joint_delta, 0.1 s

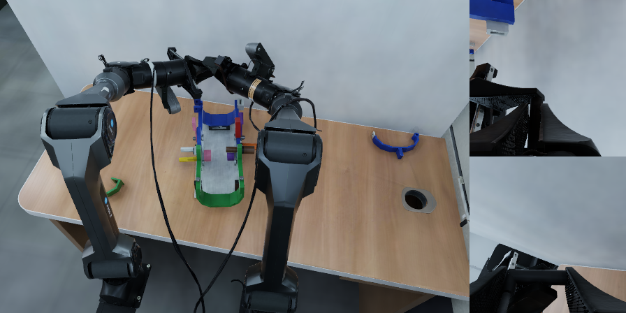R joints 2 115 -75 -74 -57 116, 483 64 209, 52 85 -13, 33 -34 -88, 53. L joints 12 108 -73 -87 59 -61, 481 75 200, 62 -73 -29, 77 63 6, 12. Camera -178 -117 807, 56 11 -82, 20 -98 1

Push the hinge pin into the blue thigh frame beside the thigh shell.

R500500501498496499460 L501503495504506498509
